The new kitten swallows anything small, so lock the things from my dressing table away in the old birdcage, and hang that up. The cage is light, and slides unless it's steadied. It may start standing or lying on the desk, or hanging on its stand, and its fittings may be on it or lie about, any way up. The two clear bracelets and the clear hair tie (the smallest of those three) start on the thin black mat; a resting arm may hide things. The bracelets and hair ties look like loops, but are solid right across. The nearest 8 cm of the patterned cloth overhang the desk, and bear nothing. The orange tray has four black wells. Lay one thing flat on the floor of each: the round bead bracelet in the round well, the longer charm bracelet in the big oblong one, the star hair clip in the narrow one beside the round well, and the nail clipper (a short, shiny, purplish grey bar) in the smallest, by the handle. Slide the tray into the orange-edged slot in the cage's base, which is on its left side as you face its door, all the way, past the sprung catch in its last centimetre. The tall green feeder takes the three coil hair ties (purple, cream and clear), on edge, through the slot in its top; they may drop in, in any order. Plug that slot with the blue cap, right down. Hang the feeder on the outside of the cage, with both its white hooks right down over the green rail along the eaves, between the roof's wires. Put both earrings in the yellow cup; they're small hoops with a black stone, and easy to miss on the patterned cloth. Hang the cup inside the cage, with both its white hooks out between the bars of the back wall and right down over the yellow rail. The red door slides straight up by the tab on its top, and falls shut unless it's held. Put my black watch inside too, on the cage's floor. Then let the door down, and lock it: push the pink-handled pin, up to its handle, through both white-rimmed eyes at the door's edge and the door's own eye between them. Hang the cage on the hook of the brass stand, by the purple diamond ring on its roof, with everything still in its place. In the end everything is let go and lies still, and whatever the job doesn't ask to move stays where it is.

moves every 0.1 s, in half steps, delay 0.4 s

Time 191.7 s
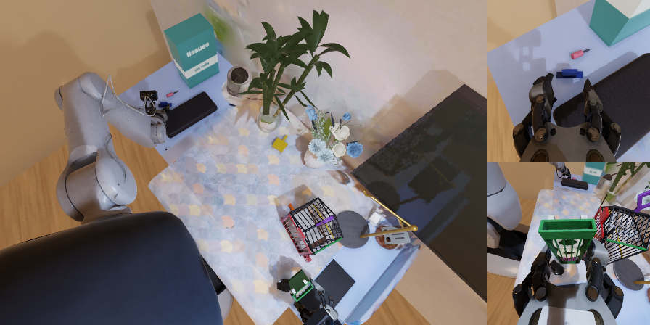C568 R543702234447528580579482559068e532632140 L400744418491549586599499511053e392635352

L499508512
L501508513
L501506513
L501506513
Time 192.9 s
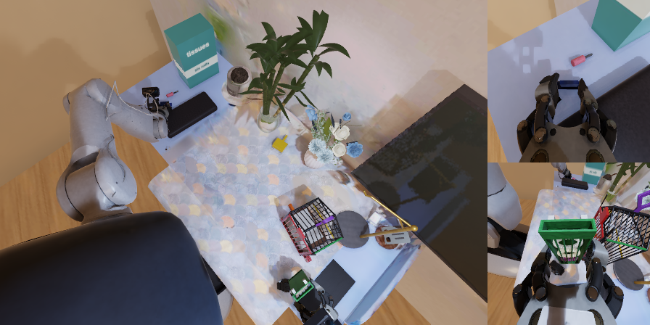C568 R543702234447528580579482559068e532632140 L400747425491549587599499511033e393640352

hold
hold
hold
L502466497501502498490
L506432495501504498490
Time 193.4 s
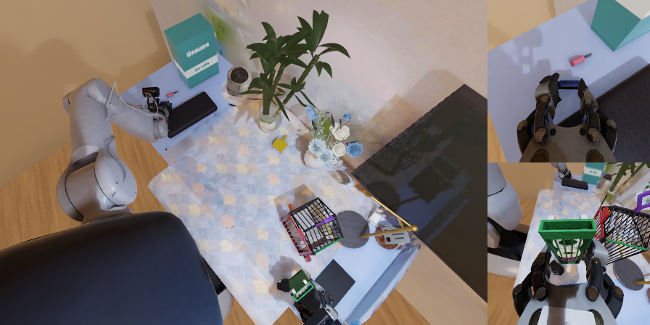C568 R543702234447528580579482559068e532632140 L400747425491549587599499510033e393639352

L531438487503518495490
L554462475505530493490
L534488475501520496490
L535486478501522496490
L553480473505532493490
L534488480503520495490
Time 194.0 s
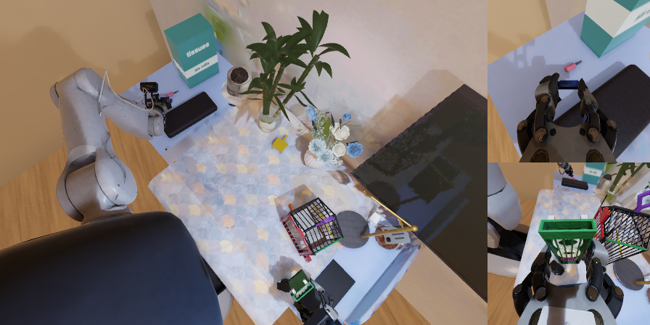C568 R543702234447528580579482559068e532632140 L406737423504547588600496498033e391630352

L532488476502520497490
L550480467505530493490
L534486475503522495490
L533486474504522498490
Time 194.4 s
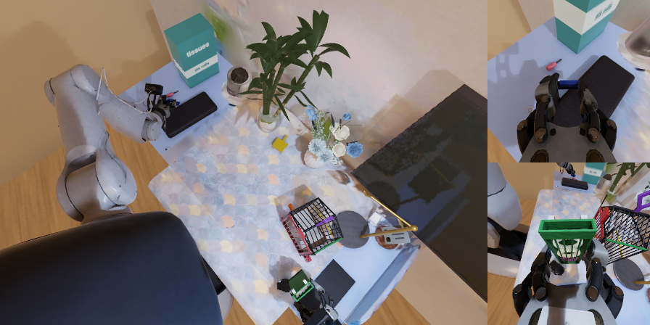C568 R543702234447528580579482559068e532632140 L413734419519545587598492483033e391627352

L549478466506528495490
L538486470503522495490
L536486469503522495490
L546478462506528495490
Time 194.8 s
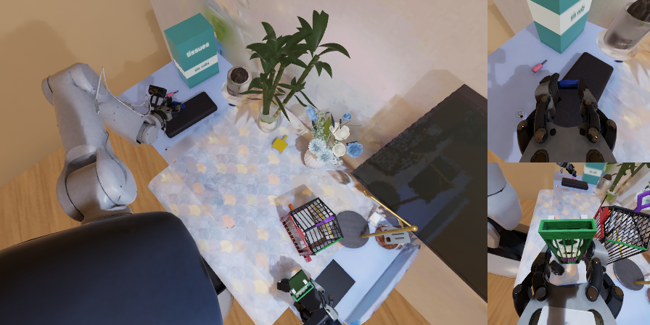C568 R543702234447528580579482559068e532632140 L421731414535542584593490466033e391626352

L536484469505522496490
L536484469505522496490
L548478460505528496490
L539482466505522496490
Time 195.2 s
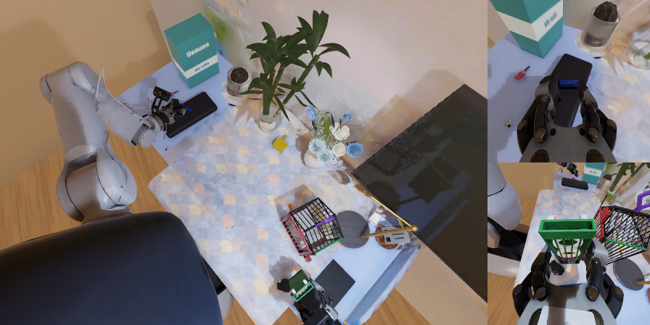C568 R543702234447528580579482559068e532632140 L432727407555536575583488446033e390624352

L539480466506520495490
L547478457506526495490
L542480461505524496490
L540478464508522496490
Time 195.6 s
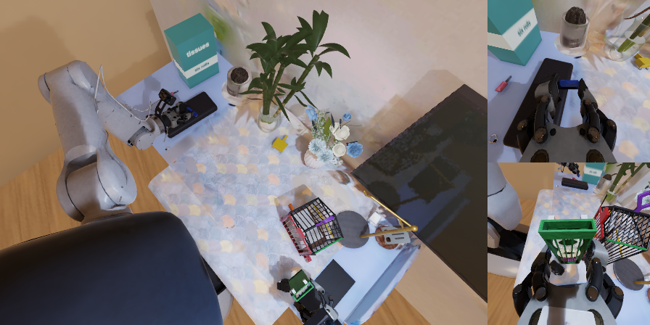C568 R543702234447528580579482559068e532632140 L440723400567532566573488432033e390623352

L547474457508526496490
L545476461508522496490
L545474461508522496490
L548474453508526496490
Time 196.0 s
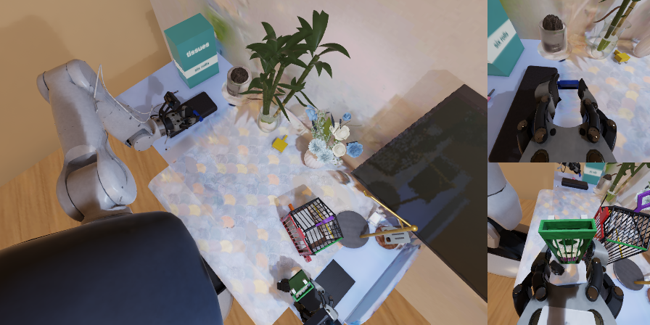C568 R543702234447528580579482559068e532632140 L448720392579528555559490420033e390622352

L543474459508524496490
L544476458508522496490
L548474453508524496490
L546472452506524495490
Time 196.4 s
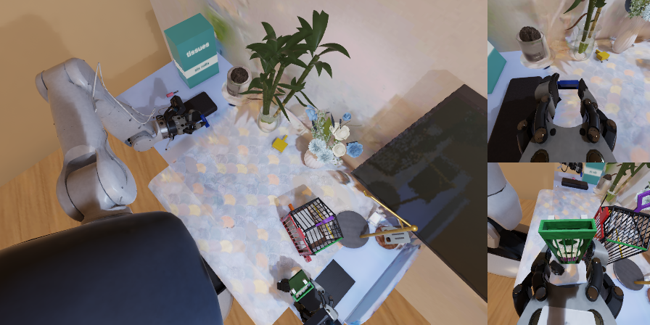C568 R543702234447528580579482559068e532632140 L456716384587524542545493411033e390621352

L543472452509522494490
L546474449510522497490
L546474449510522497490
L530478467505514496490
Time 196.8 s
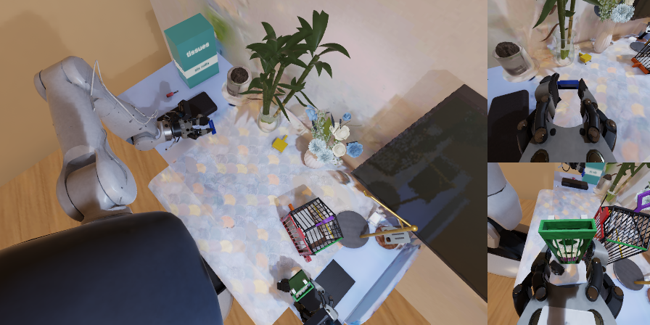C568 R543702234447528580579482559068e532632140 L466711374595520525527497404033e391620352

L524482473504512498490
L525484471506512499490
L526484474505510496490
L520486478504508498490
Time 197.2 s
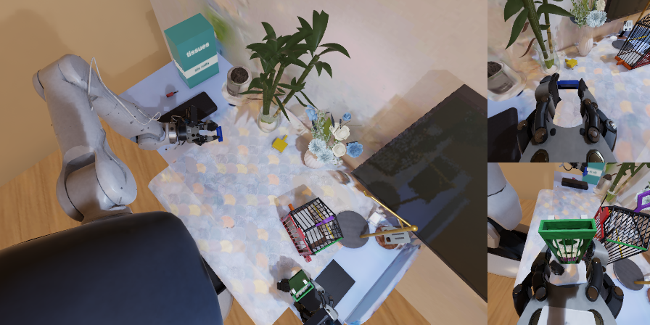C568 R543702234447528580579482559068e532632140 L473707365598517514514502401033e391619352

L515488481504508498490
L513488485502506497490
L512492489501504498490
L512492489501504498490
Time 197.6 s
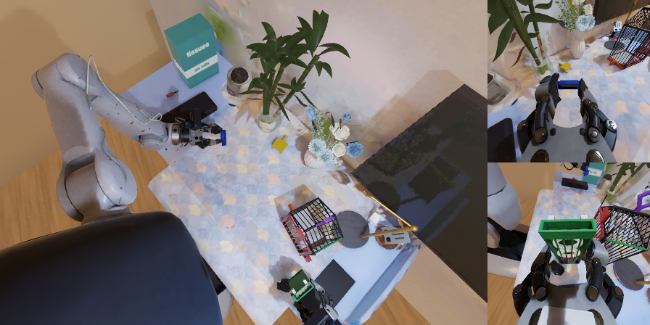C568 R543702234447528580579482559068e532632140 L477705360598517507506505400033e391618352

L512490489504506498490
L511492488503506500490
L509492494
L505494496
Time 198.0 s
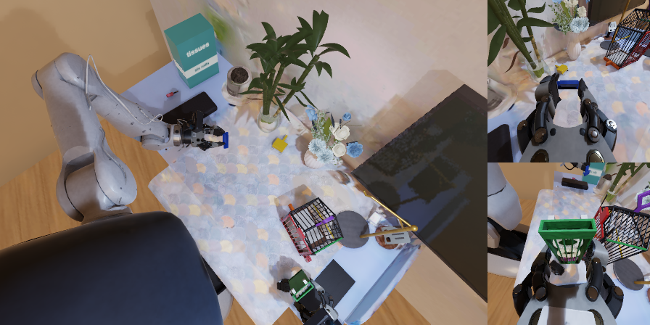C568 R543702234447528580579482559068e532632140 L479703357599516503502506400033e391618352

L504496498
L503496500
L503496500
L503496500
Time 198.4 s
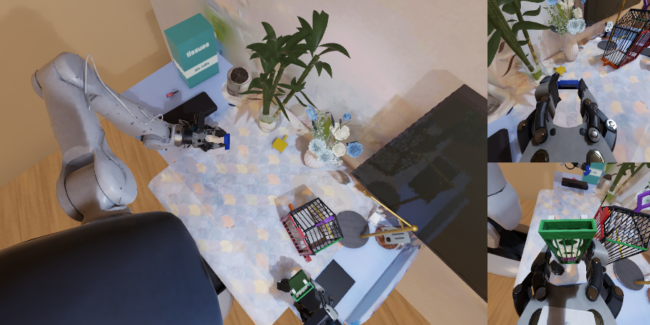C568 R543702234447528580579482559068e532632140 L481703356599516501499507400033e391617352

L503496500
hold
L517490475504510498490
L532482451508518499490
L540476443510520497490
L529482462506514499490
L528484461506512499490
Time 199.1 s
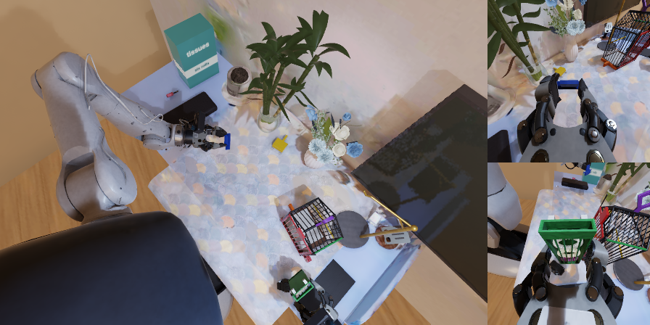C568 R543702234447528580579482559068e532632140 L482702354599516498496509400033e391617352

L532482447506516499490
L538476439506518499490
L526482460506512499490
L525484457506512499490
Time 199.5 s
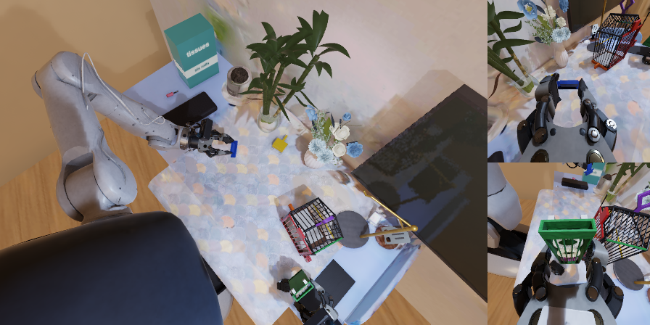C568 R543702234447528580579482559068e532632140 L488698344598516487485514402033e391617352

L529484445506514502490
L536476435506516499490
L525482457504512498490
L524484456503512500490
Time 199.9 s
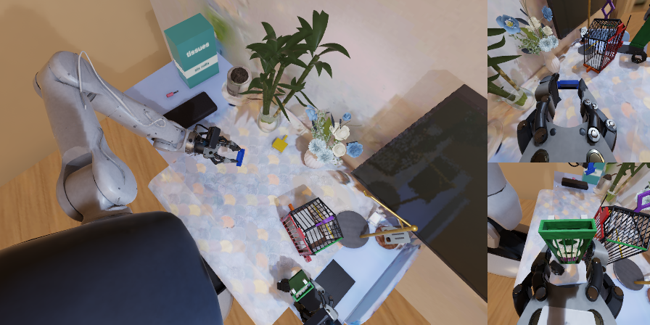C568 R543702234447528580579482559068e532632140 L494695335596517478475518405033e391617352

L529484445506514502490
L534476434507516500490
L524482456503510500490
L522484454503510500490
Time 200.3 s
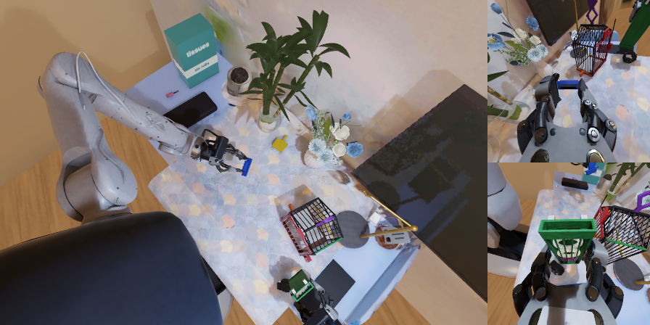C568 R543702234447528580579482559068e532632140 L500692324593520469465522409033e391619352

L527486443505512503490
L533478433504514501490
L522482454503510500490
L521486453503510502490
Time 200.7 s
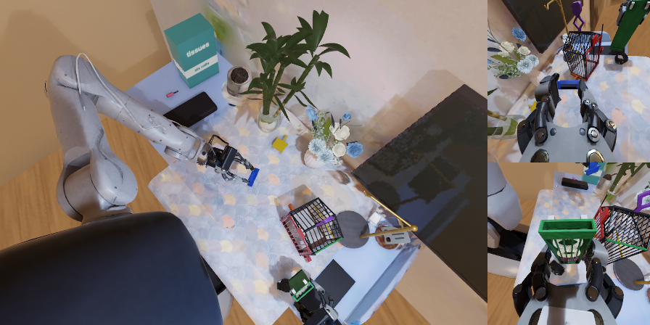C568 R543702234447528580579482559068e532632140 L506689314590522462457526413033e392623353

L526488442505512503490
L531478429503512502490
L522484452502508501490
L522482452502510501490
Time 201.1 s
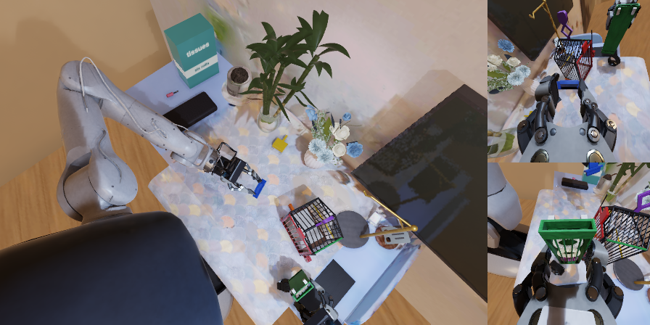C568 R543702234447528580579482559068e532632140 L511687304586527456450527418033e394629354

L526488442505510503490
L529480430503512502490
L520484451502508501490e526552494
L521484453502506501490e530556489
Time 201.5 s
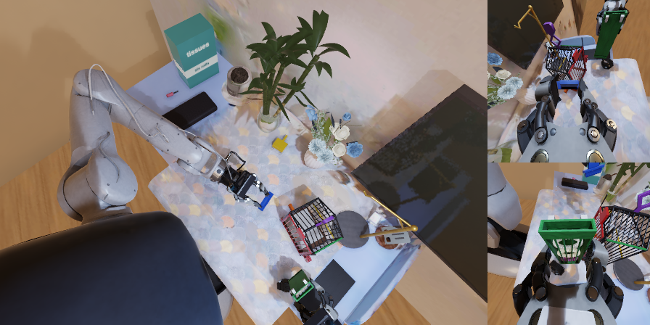C568 R543702234447528580579482559068e532632140 L516685293582531451443528423033e399638354

L522490440502508504490
L526484428502512504490
L520488451500508503490
L520490451499506504490
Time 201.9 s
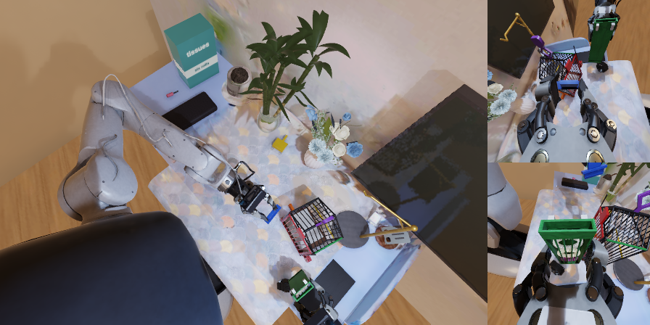C568 R543702234447528580579482559068e532632140 L521683282578534448438529427033e406648353

L521494439503508507490
L523488426503510507490
L517492451501506506490
L518492449499506504490
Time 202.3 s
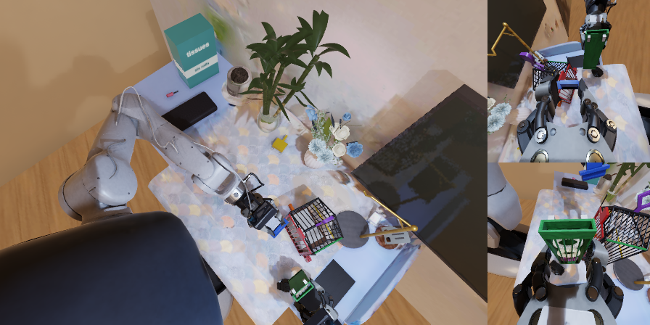C568 R543702234447528580579482559068e532632140 L525681272574537444434529431033e414657351

L522496440501506508490
L523492426501508508490
L517494448499504504490e551526465
L514498449498504506490e546526462
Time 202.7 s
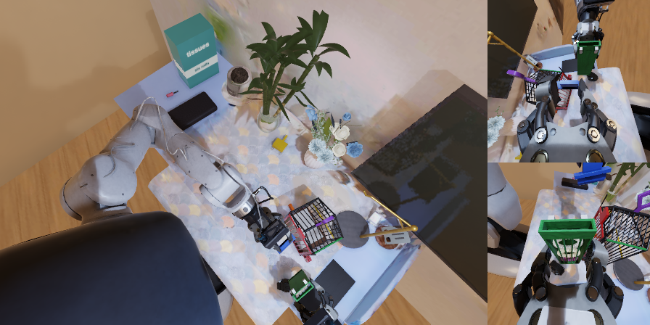C568 R543702234447528580579482559068e532632140 L529679261570542442429527435033e427665347

L518502439500504510490
L519496435500504507490
L514496449498502506490
L511500459500502507490
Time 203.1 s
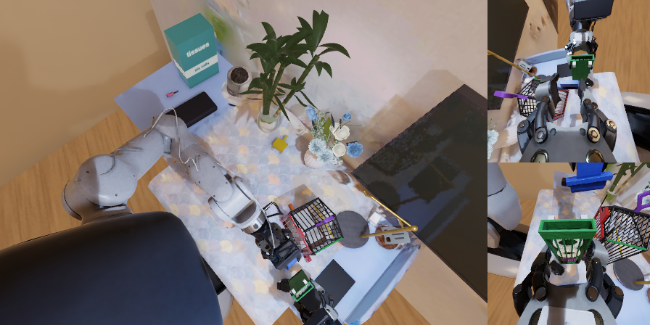C568 R543702234447528580579482559068e532632140 L533679249565546440426523437033e441670339

L508502464501502506490
L507502469
L506502475499502504490
L504502481
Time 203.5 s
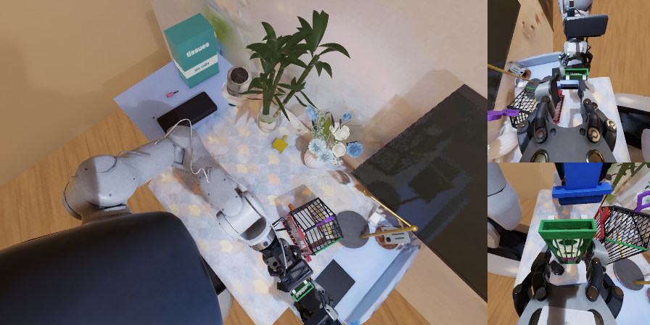C568 R543702234447528580579482559068e532632140 L537678238562550439423519439033e450673332

L504502483
L504504483500500503490
L503502482
L503500482500500503490
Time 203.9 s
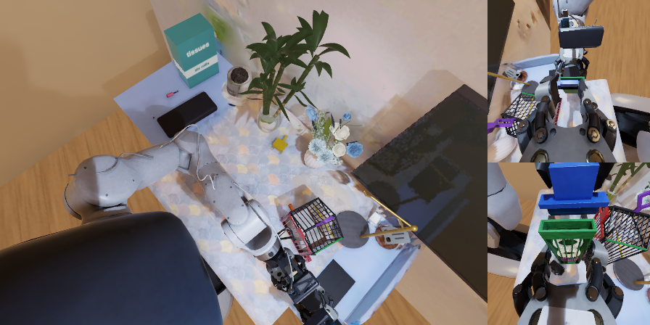C568 R543702234447528580579482559068e532632140 L538678233560551438423518439033e455673328

L501502488
L499502494
L500504497
L500502497
